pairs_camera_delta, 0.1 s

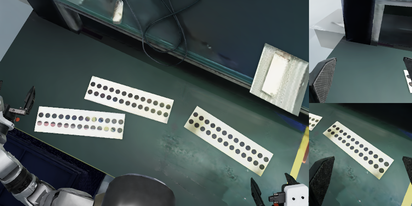R 280 186 765, -14 -65 75, 99 -11 10, 82. L -355 -42 808, 18 -87 47, 98 17 -5, 82. Camera 959, 0 -23 -97

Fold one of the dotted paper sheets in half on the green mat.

R: position x=-2 y=-4 z=+6 rotation rx=+0.9 ry=-1.5 rz=-0.1 | L: position x=+1 y=+0 z=+0 rotation rx=+0.1 ry=+0.0 rz=+0.1
